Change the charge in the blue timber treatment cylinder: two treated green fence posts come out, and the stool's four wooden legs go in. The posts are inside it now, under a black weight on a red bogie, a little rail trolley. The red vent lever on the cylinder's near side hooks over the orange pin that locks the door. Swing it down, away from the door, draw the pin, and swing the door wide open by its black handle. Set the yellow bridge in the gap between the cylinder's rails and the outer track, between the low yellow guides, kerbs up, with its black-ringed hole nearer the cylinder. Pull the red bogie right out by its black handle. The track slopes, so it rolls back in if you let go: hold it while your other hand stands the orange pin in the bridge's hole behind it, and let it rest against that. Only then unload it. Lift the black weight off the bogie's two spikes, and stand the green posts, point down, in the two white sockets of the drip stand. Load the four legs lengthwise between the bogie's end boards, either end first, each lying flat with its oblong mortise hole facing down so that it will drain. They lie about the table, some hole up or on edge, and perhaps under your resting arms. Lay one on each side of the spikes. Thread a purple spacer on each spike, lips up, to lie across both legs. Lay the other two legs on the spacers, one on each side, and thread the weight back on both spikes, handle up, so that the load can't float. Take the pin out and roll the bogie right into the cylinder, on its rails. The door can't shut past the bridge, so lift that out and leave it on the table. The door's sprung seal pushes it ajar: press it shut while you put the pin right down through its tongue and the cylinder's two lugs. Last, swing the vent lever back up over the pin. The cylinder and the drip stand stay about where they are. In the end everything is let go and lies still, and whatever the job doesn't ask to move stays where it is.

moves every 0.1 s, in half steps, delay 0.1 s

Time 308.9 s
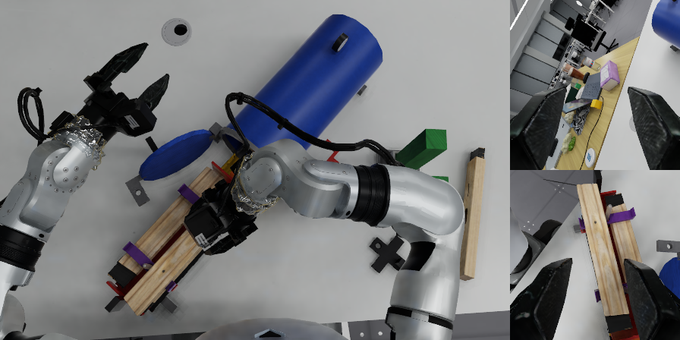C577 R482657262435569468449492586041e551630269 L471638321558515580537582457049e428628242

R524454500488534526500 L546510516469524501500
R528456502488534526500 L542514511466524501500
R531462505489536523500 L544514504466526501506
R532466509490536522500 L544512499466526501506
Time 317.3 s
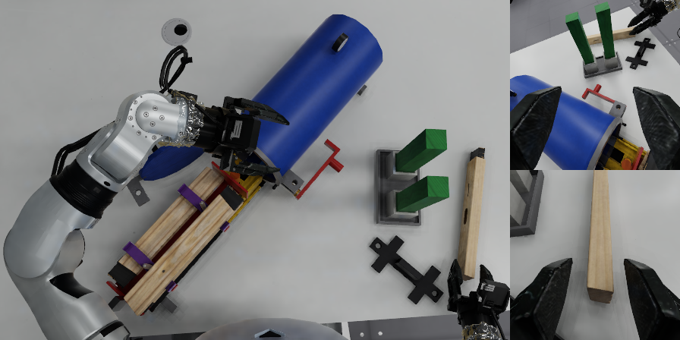C577 R588701261520549585597500477041e559655187 L510645293587550496483523404057e441627259

R503512516
R503512516
R503510516
R502508511
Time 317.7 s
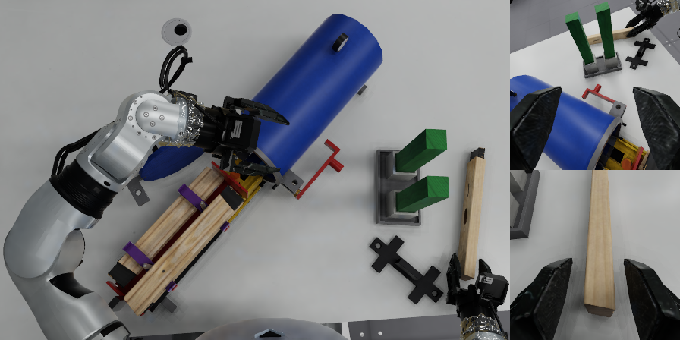C577 R589702263520549585597500477041e560656189 L510645293587550496483523404057e441627259

R501504507
R500502506
R500500506500498500466
R500500506500498500466
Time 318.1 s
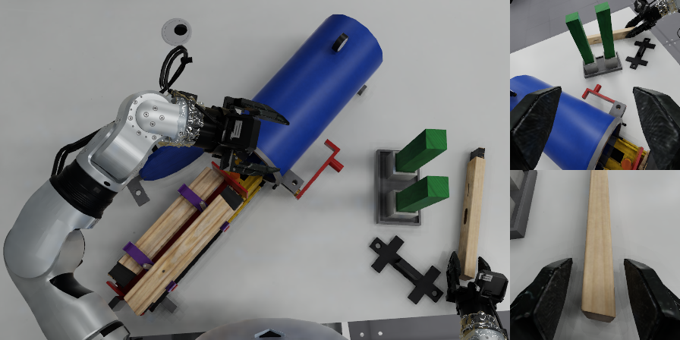C577 R589703263520550585597500477027e560657189 L510645293587550496483523404057e441627259

R500500506500498500481
R500500506500498500489
R498500504500498500489
R498500504502500499489
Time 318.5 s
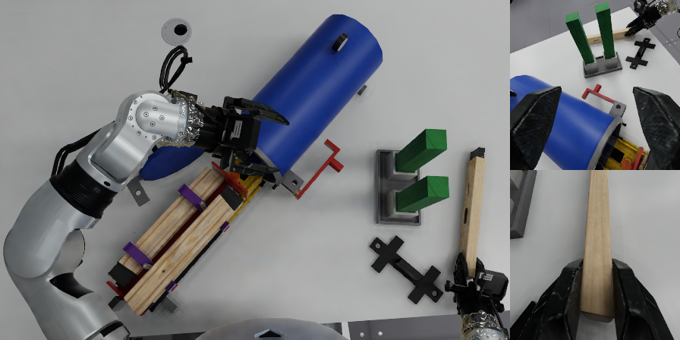C577 R589703263520550585597500478019e561657190 L510645293587550496483523404057e441627259

R498500504
R498500504
R498500504
R498500504
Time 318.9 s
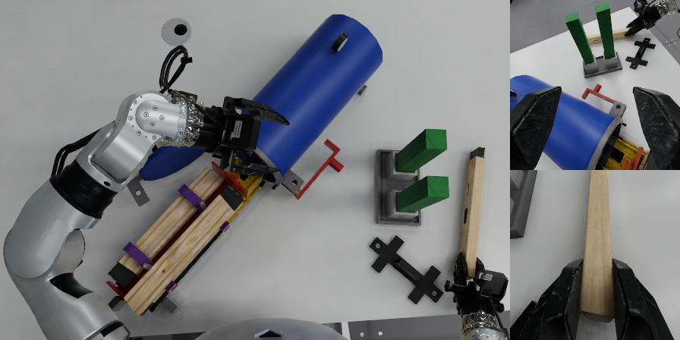C577 R589703263520549585597500478019e561657190 L510645293587550496483523404057e441627259

R498500504
hold
hold
hold
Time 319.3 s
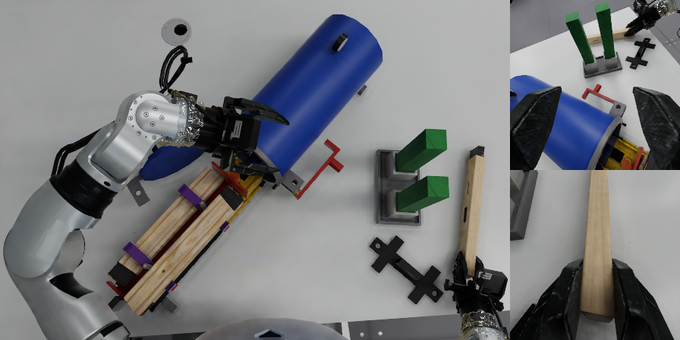C577 R589703264520549585597500478019e561657190 L510645293587550496483523404057e442629259

hold
Le505528503
Le515556508
L497498503e526572509
L494490508e535568509
L489490509504496502500e529546506
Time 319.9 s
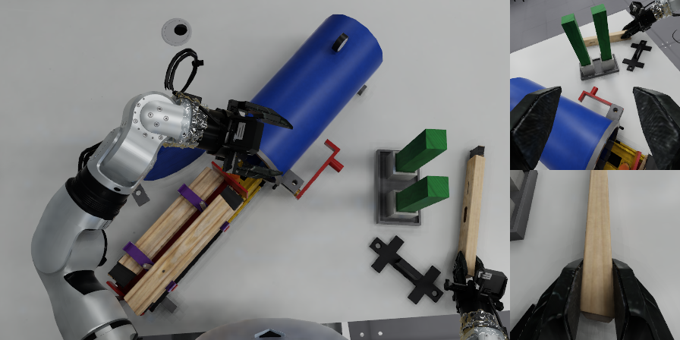C577 R589703264520549585597500478019e561657190 L511646292587548494481522404057e445637261

L489494509504494502500
L491500505
L499504498
L500506497
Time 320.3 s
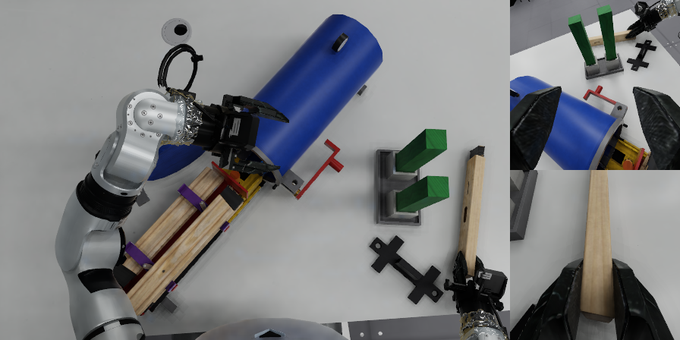C577 R589703264520549585597500478019e561657190 L510644293587548497484524404057e448641261

L500506497
L502506496
L502506496
L500506497
L500506497
L500506497
L500506497
L500506497
L502506496
L502504496
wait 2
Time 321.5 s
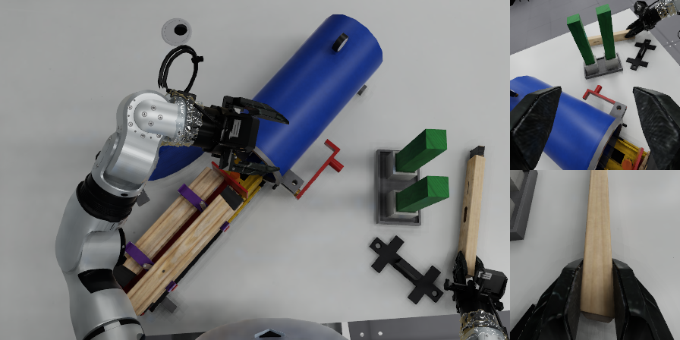C577 R589703264520549585597500478019e561657189 L510645293587549497483523404057e447642260

hold
R500470500 L489500499510496496500
R500440500 L475498498519490491500
R503436503 L476492500520490490500
R499430517512494489490 L476482500525488486500
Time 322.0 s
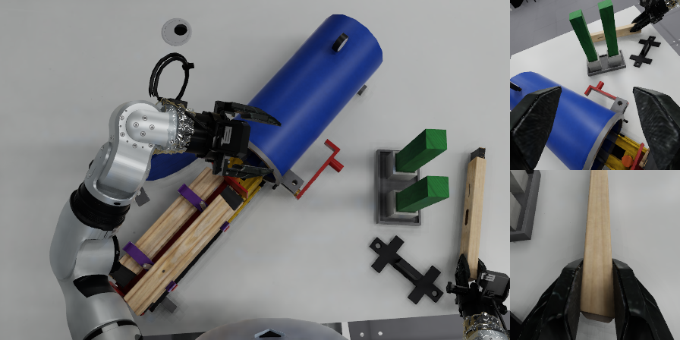C577 R589697263519551584598499478019e561654187 L507646293588547504488530405057e444645257

R496432520516488478490 L472480501529486482500
R496422522522484467490 L463474498534482481500
R497418527524480460490 L463466498537484481500e466520453
R497416527525480459490 L463460498537484481500
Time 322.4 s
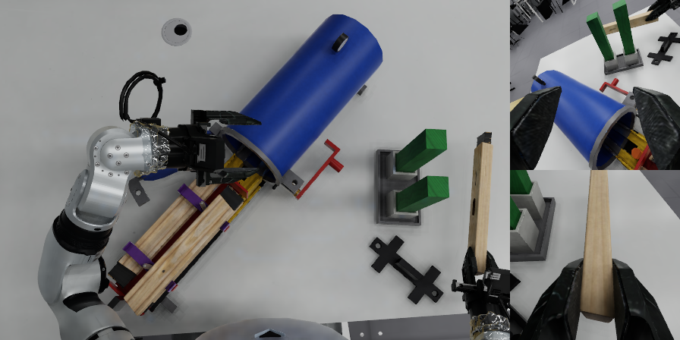C577 R588687266519539590598487485019e561651186 L500644293591536521502546411057e439650250

R494418524525480459490 L465458496535484480500
R493418525525480459490 L465452496535484480500
R491420524525480459490 L462450496535484480500
R489422523525480459490 L476462497523490487500
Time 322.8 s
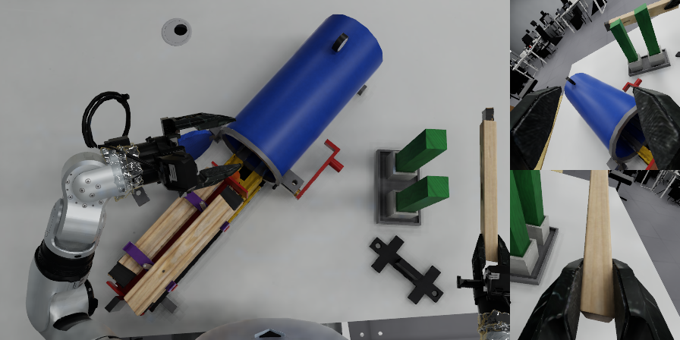C577 R586675270515523596594467493019e561651185 L494638293591521536517561423057e436653243

R486422523525478459490 L489478499513496494500
R480426523525478459490 L497490500
R477432523525478459490 L499496498
R473438521524480458490
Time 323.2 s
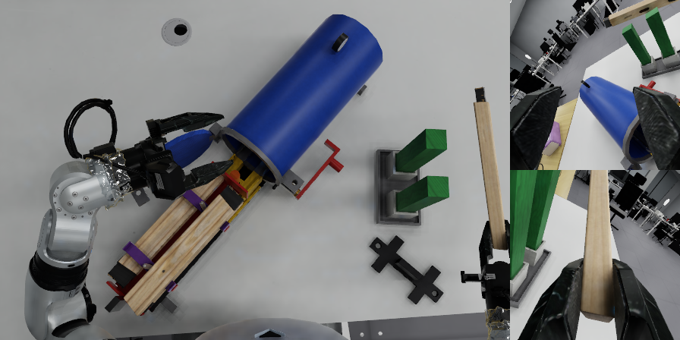C577 R583664274507506600585447498019e562652187 L493635293591516538519565427057e435654241

R472442519524480458490
R469444519524480460490
R468444518524480460490
R462448517524480460490
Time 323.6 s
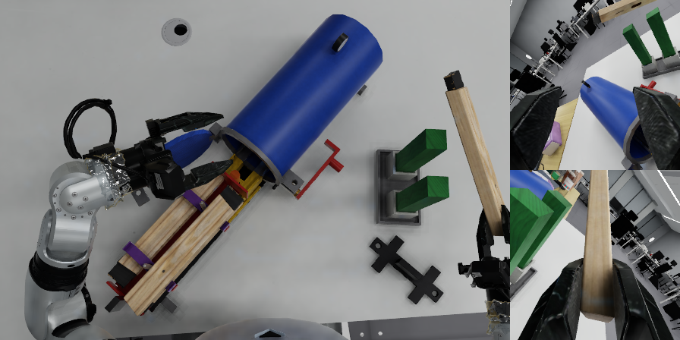C577 R578655278494494600570428500019e564654190 L493635293591516539520565427057e435654241

R459450517525480459490
R456456517524480460490
R455460516524480460490
R452466515524480460490
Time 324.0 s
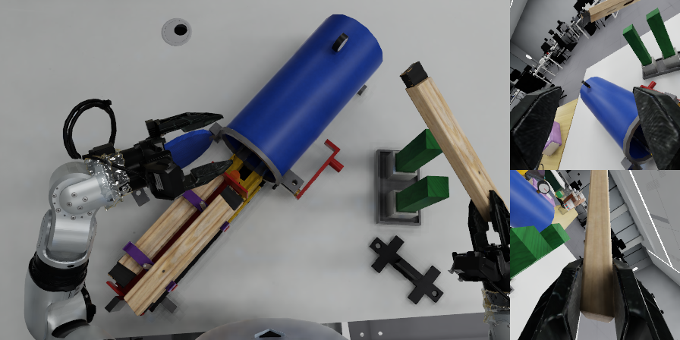C577 R571648281479483596551414496019e566656194 L493635293591516539520565427057e435654241

R449468515525480462490
R444472515525480462490
R441474515524480463490
R440480513522480462490
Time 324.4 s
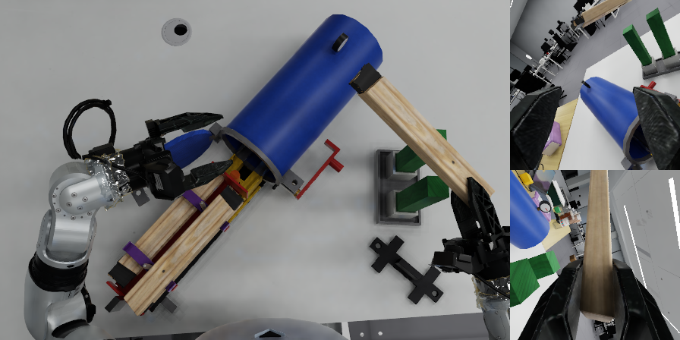C577 R562644285464477590531406488019e568659200 L493635293591516539520565427057e435654241

R438480515522480462490
R437480513522478462490
R435480514522478462490
R433482514524478463490
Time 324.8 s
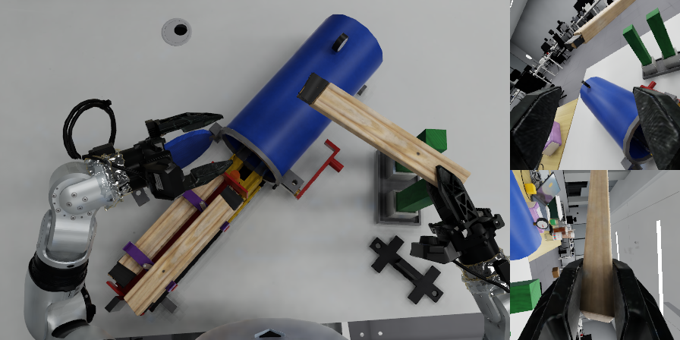C577 R552641288448476582509403478019e570661207 L493635293591516539520565427057e435654241

R431486513524478463490
R428488512521478463490
R428490512521478463490
R427490511522478465490
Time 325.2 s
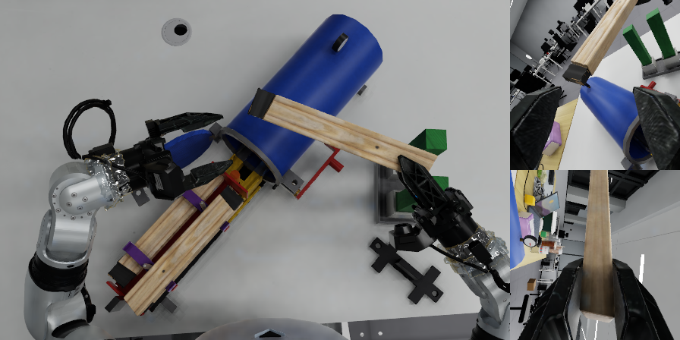C577 R540638291433480571491407465019e573662216 L493635293591516539520565427057e435654241

R426492512522478465490
R424492514521478463490
R424492514521480463490
R430496511519482464490
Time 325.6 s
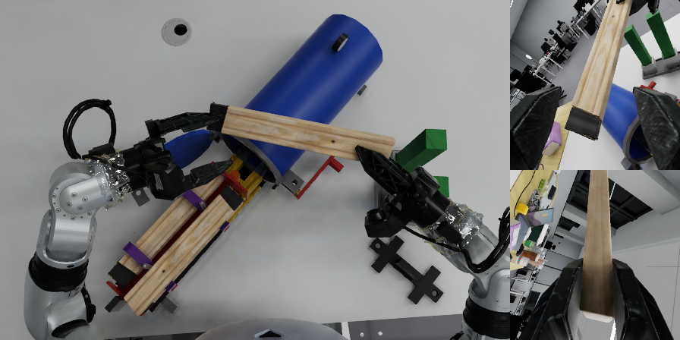C577 R527636294421488559476417450019e574660226 L493635293591516539520565427057e435654241

R439498509516484470490
R450500510513486475490
R470500505508490485490e492496534
R477500504505494488490
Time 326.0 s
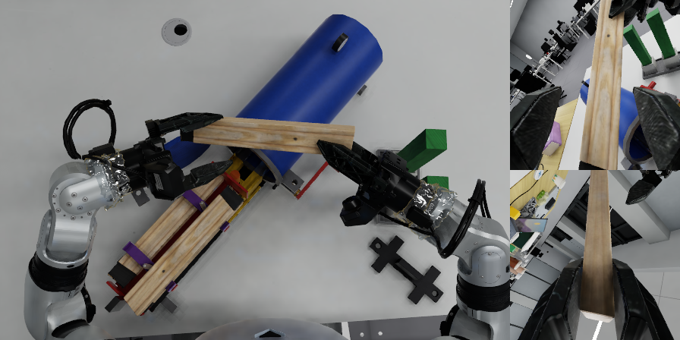C577 R518636295414496552468426441019e574658235 L493635293591516539520565427057e435654241

R478496506506494489490
R477492507508494491490
R480494504506494492490
R483496505506494492490
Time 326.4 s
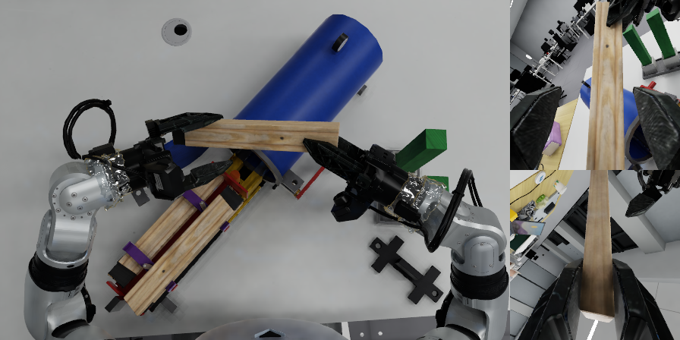C577 R515636296413499549465430438019e573658239 L493635293591516539520565427057e435654241

R483494505506494492490
R483492505506494492490
R486492505505496493490
R493494504503498495490
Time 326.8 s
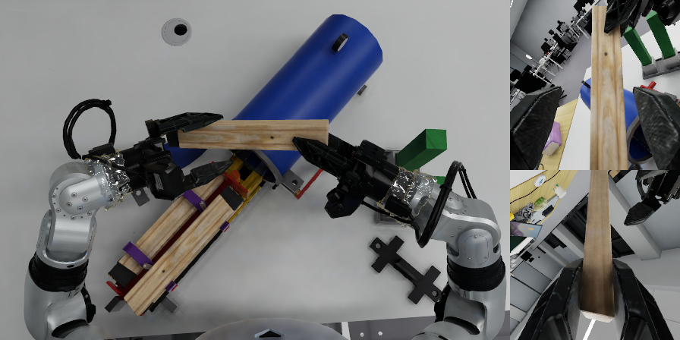C577 R512636297411502546464433435019e572657242 L493635293591516539520565427057e435654241

R497494503
R500492503
R500490503
R500490503
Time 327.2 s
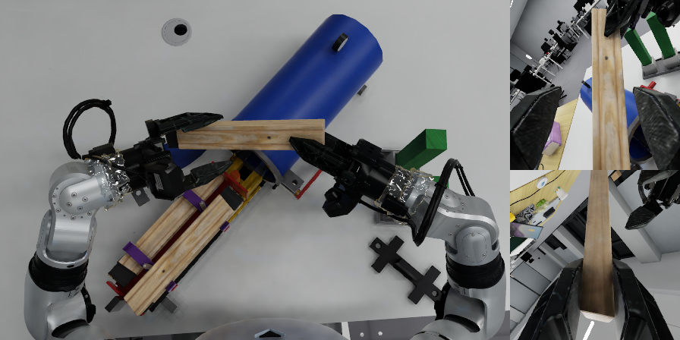C577 R512637297412504546463434435019e572656242 L493635293591516539520565427057e435654241

R498490501
R498490501
R498488501
R500488500
R500488500
R500488500
R500488500
R500488500
R500490500
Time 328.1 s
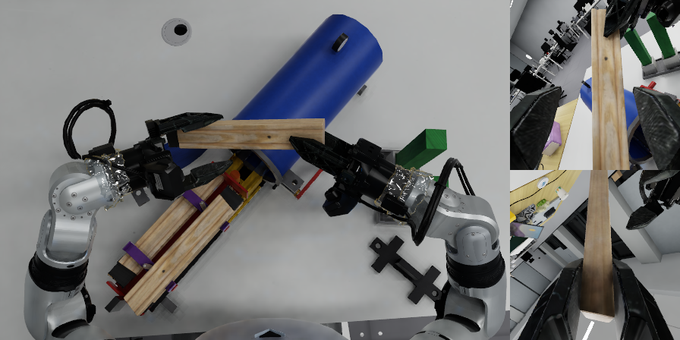C577 R512636297412504547462434435019e572656243 L493635293591516539520565427057e435654241

R500492500
R500494500
R500496500
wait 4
L518510505499498498500
L532516509500496497500
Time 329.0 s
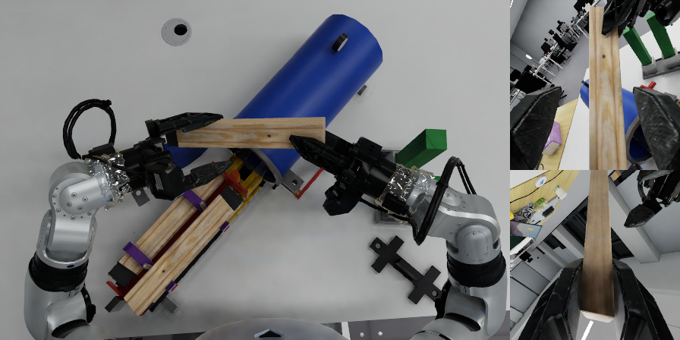C577 R512636297411503546463434434019e572656243 L493635293591515539520565427057e435654241

L539522508
L531520508500496500500
L526514509
L524508509
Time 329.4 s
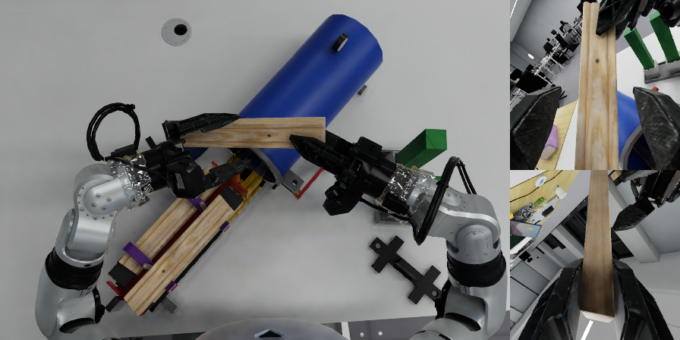C577 R512636297411503546463434434019e572656243 L499638294591514540523564427057e438656242

L521506508
L518504508
L518504508
L516504510
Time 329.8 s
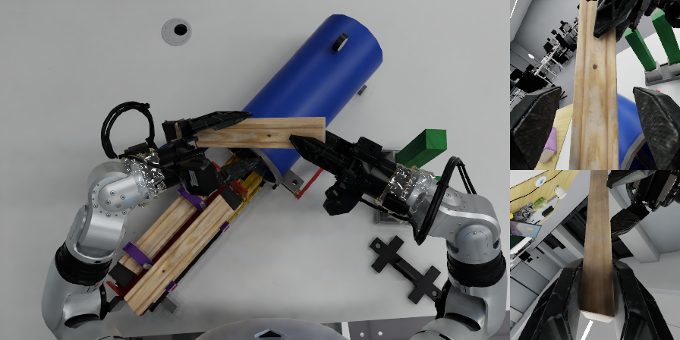C577 R512636297411503546463434434019e572656243 L502638295591514540523564427057e439656244

L515506511
L509504508
L504504505
L503502503500500500463
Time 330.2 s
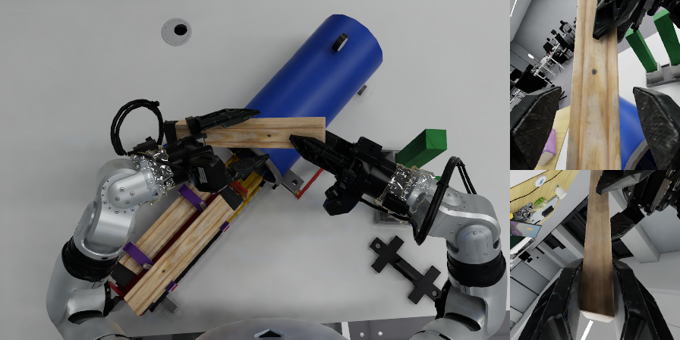C577 R512636297411503546463434434019e572656243 L504639296591514540523564427057e440657245

L503500503500500500463
L503500503500500500477
L503500500501500502486
L503500500501500502486
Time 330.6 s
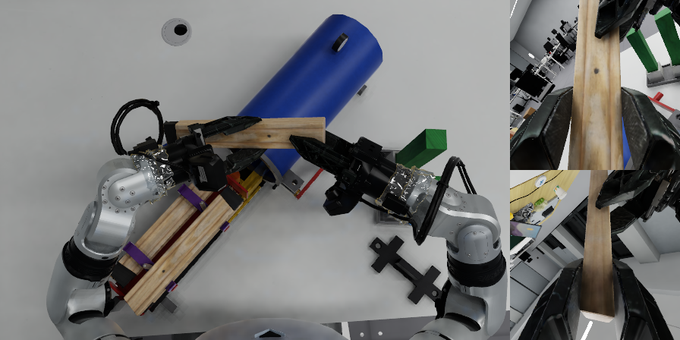C577 R512636297411503546463434434019e572656243 L504639296590514540523564427035e440657245

L503500500501500502486
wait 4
R500500500500500500516
R500500500500500500516
R499502498500500500511
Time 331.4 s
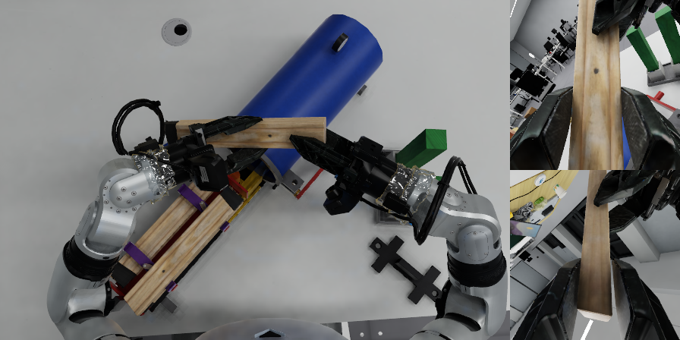C577 R512635297411503546464434434032e572656243 L504639296590514541523564427035e440657245

hold
hold
R500504500
R500506500
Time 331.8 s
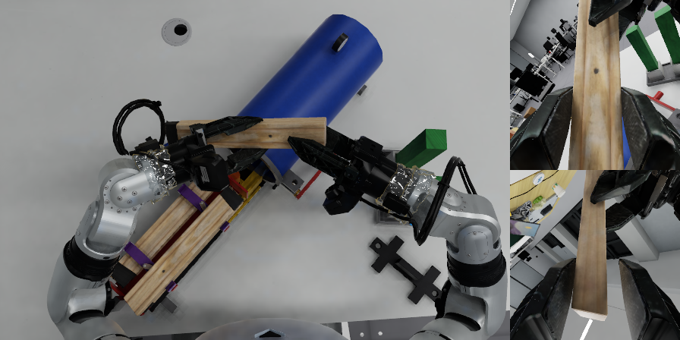C577 R512635297411502546464434434034e573655242 L504639296590515541523564427035e440657245

R526504485
R551504471
R559500464
R547500472494498505500
R537508481485500510500
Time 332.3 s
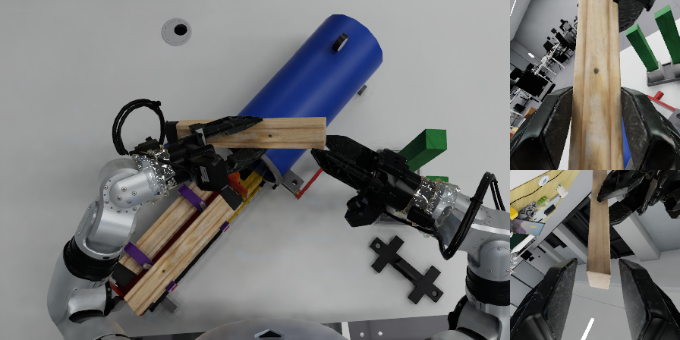C577 R520635292412502547464433435034e576655236 L504639296590514541523565427035e440657244

R523520496472504517500 L471500494489492491490
R508526506465506520500 L441502488480484483490
R501520510474504515500 L450500488483486483490
R497524508471504515500 L448494487483484483490
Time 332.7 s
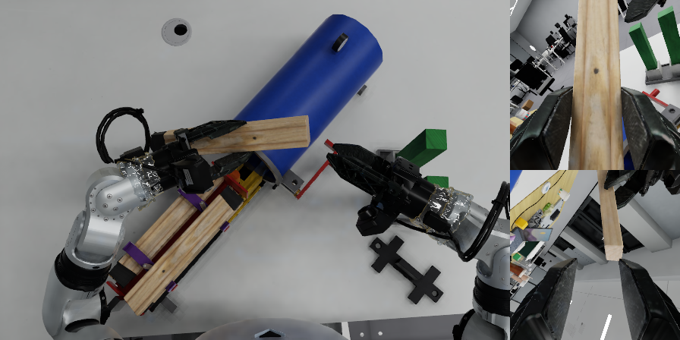C577 R523638292413500549471420447034e577655232 L497640295588512546532557424035e438658239

R498530510466506516500 L437496483478482482490
R498524507472504514500 L448500487481486487490
R497526505471504515500 L448498487481484487490
R497530505465506518500 L440506483475480487490
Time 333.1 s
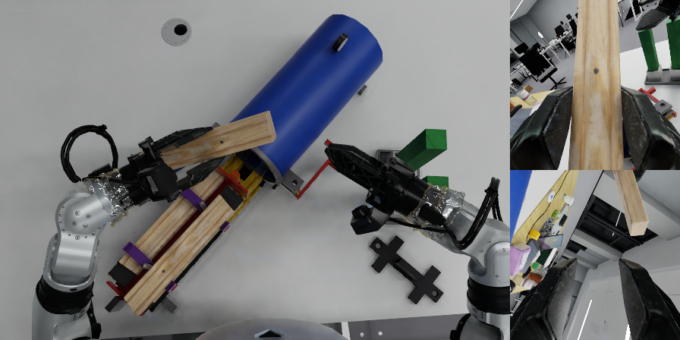C577 R522642294414500552477411461034e576656231 L488639293584510553544545422035e435659232

R498534504458506521500 L429514480467476487490
R496532501456506520500 L430510479465474488490
R493532498456504520500 L438516478464474492490
R495530497456504520500 L443522478462474496490
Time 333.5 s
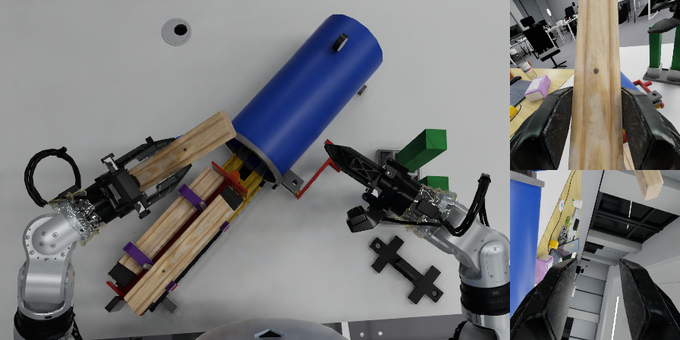C577 R522647294417503556487402486034e576657229 L475642290576516563559526423035e432657224

R495532494453504520500 L455530479462476499490
R495530491453504520500 L460536479460476503490
R494530487455502518500 L472544477458478507490
R494530484455502518500 L480550477457480511490
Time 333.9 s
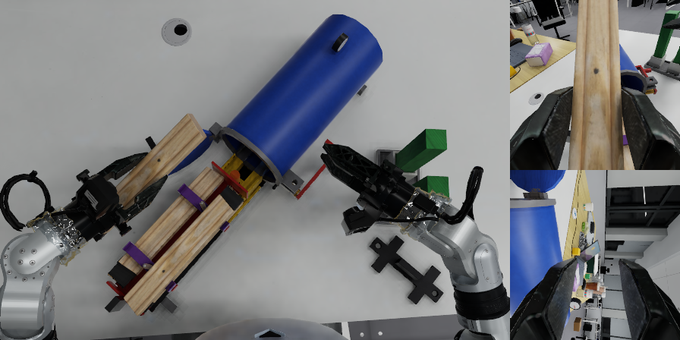C577 R522652293418507557500401513034e576658227 L468646287566531569569511429035e430654221

R494530481454502517500 L492558475458482516490
R494530481455500516500 L499562477458484519490
R494528478455500516500 L507566475459486523490
R494530476455500516500 L512574474456490526490e496482544
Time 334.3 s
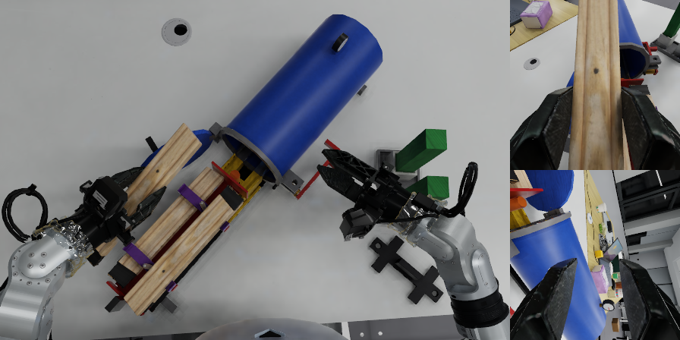C577 R521656291419514557512409539034e577657224 L468654285554551567576504435035e428651224

R495530473454498517500 L516582470456494528490e490470528
R496528471455498516500 L518584469456496528490
R496528469455498516500 L517584474469500516490
R495526467455498516500 L511588482480500504490
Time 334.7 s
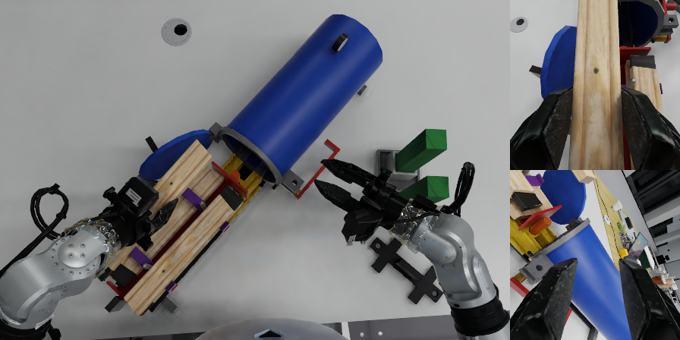C577 R521660286417520553521424562034e577657222 L471666281543571555577503436035e427648229

R496524466455496516500 L496562493491496502490e505522472
R495524464454496517500 L483530499497496508490e485480474
R497524463455496518500 L492510499
R497524463456496517500 L504506499
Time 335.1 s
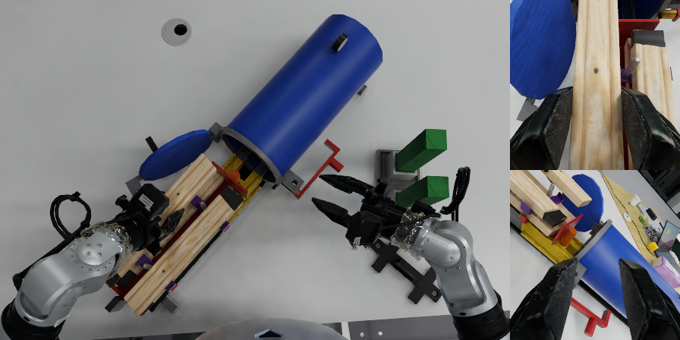C577 R520664280415525546528447580034e578655219 L471673281542573554577503436035e428650227

R497524460456494517500 L497508497
R498524459456494517500 L496508495e487472488
R498522462458494516500 L496508495e484466485
R499520466464494513500 L499508496
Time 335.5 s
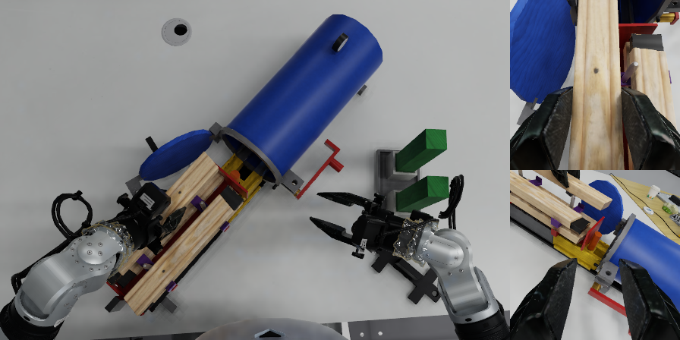C577 R520667274411526537530472591034e578655217 L470673281541573554577504436035e427648226

R498518470470494511500 L503508495
R500514479480496507500 L498510494
R500512482484496506500 L495510494
R498512480484496506500 L496508495e495484494
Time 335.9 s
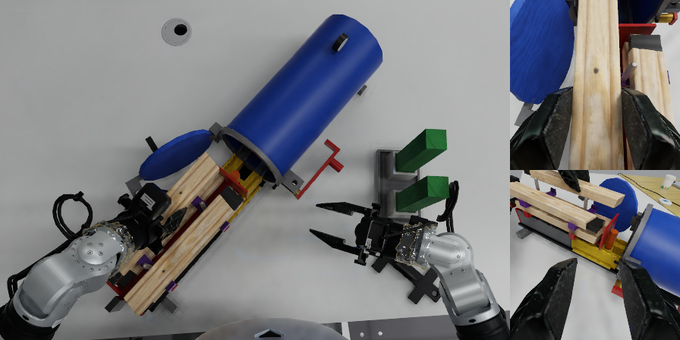C577 R520669271409526532530486594034e578654216 L471673281542572554577503436035e426645225

R499512477481496506500 L496508495e495484494
R499512477480496507500 L498508494
R500512479481496509500 L498510494
R500510484487498506500 L495510494
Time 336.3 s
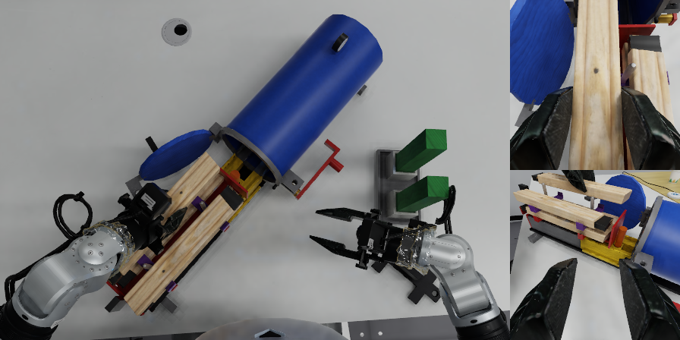C577 R520670268407525528529497596034e578654215 L471673281543572554577503436035e425644225

R498506489494498502500 L493510495
R498504491 L495508497
R498504491 L495508497
R498502491 L495508497
R498502491 L493508495
R498502491 L493508495
R499502493 L495508497
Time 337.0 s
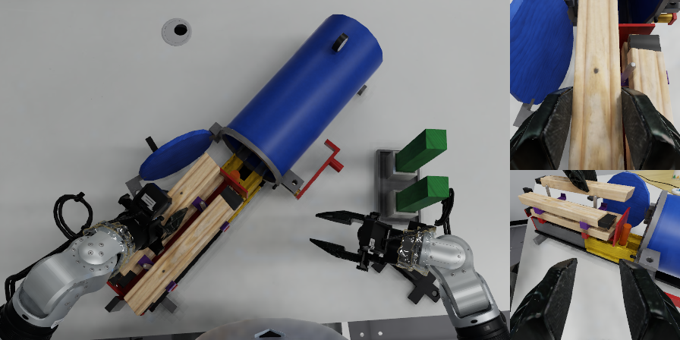C577 R520670268407525528529500596034e578654215 L471673281543573554577502436035e425644225

R499502493 L493506498
R498502494 L495506497
R499502496 L495506497
R499502496 L495506497
R499502496 L495506497
R499502496 L495506497
R499502496 L495506497
R499502496 L495506497
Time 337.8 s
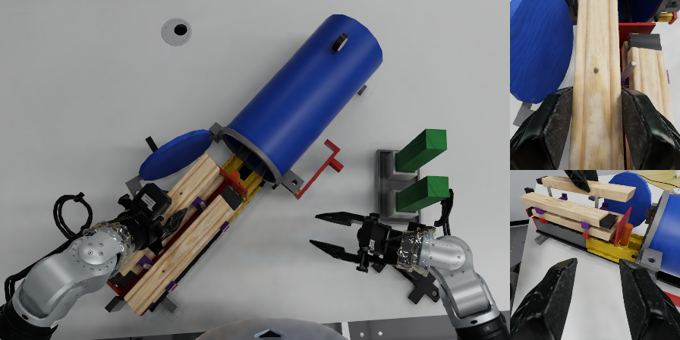C577 R520671267407524527528500596034e578654215 L471673281542573554577502436035e425644225

L495506497
L496506498
L494504500
L496504498
L496506498
L496506498
L496506498
L496504498
L497504497
L499508493
L501510489497498503490
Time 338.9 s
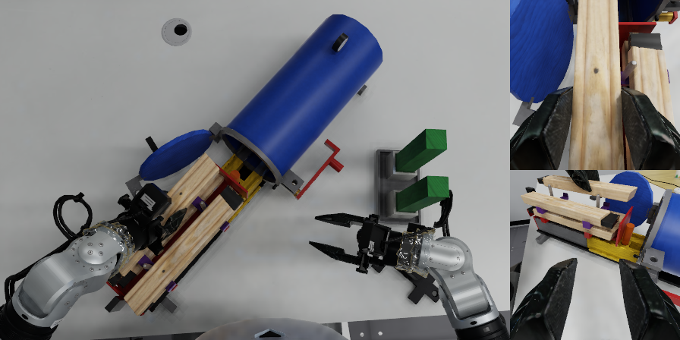C577 R520671267407525527528500596034e578654214 L471674281542573554577502436035e425644224

L504512483
L504510486
L502512490
L500512494
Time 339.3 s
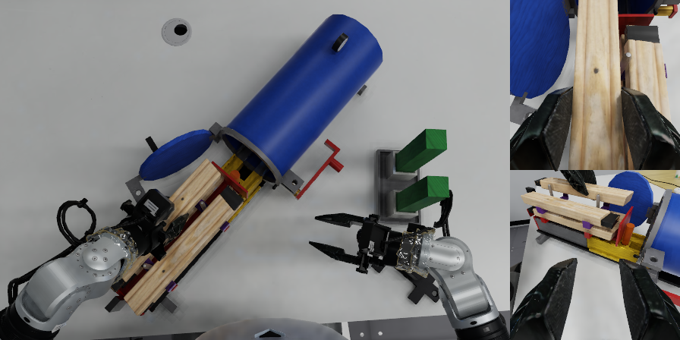C577 R520671267407525527528500596034e578654214 L472675279541574553577503437035e425645223

L499518496
L496520498
L497522497
L497516497
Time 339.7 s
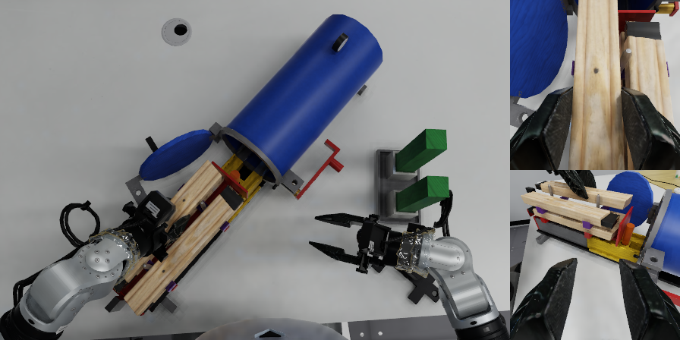C577 R520671267407525527528500596034e578654214 L472677279541573554578502437035e426646223

L497516497
L497518497
L497520497
L497520497
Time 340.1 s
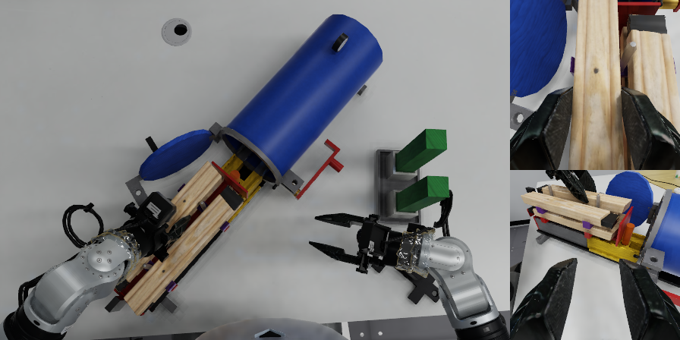C577 R520671267407525527528500596034e578654214 L472679279541573554578503437035e426647222

L495520497
L495516497e497494497
L496510498e497492500
L497506497
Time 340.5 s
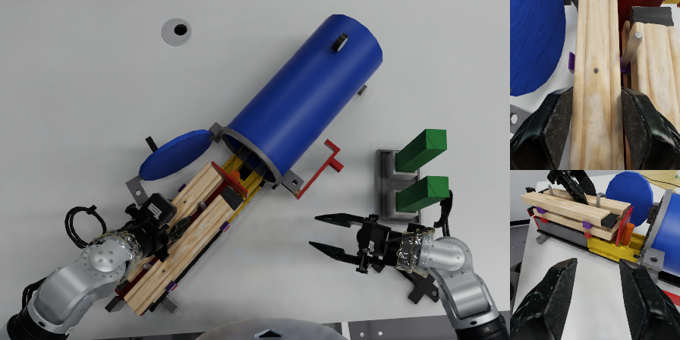C577 R520671267407525527528500596034e578654214 L471681279541573554577503437035e426647221

L499506496
L496508495
L496508495
L496506495
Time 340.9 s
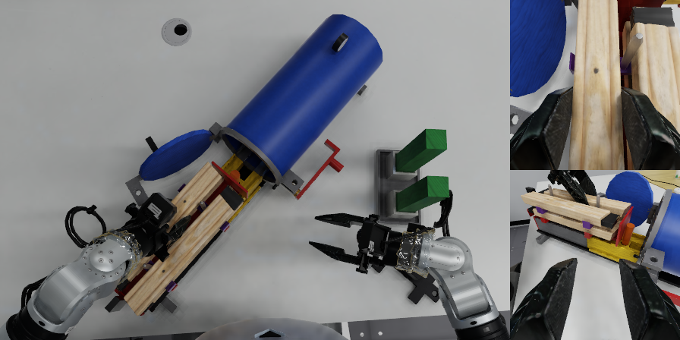C577 R520671267407525527528500596034e578654214 L472681279541573554577503437035e426647221

L496508495
L496508495
L496508495
L498508494
L498508494
L498508494
L498508494
L498508494
L498508494
L498508494
L498506494
L498506494
L498508494
L496508495
L496506495
L496506495
L496506495
L498508494
L496508495
L497506497
L499506496
L499506496497500503514
